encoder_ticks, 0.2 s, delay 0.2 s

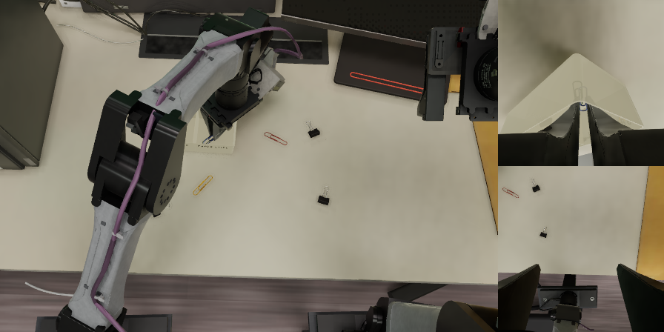R joints -10 84 111 -87 -5 -9, 273 -271 318, 50 -1 -86, 0 -100 1, 87. L joints -28 137 115 -71 0 22, 376 46 22, -4 1 -100, -76 -65 2, 8. Camera 2 11 818, 35 -3 -93, -2 -100 3
1929,3007,3310,1060,1996,1946,87,1730,3605,3358,1242,2052,2296,8

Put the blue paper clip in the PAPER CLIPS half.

1929,3007,3310,1060,1996,1946,87,1731,3595,3355,1245,2049,2300,0
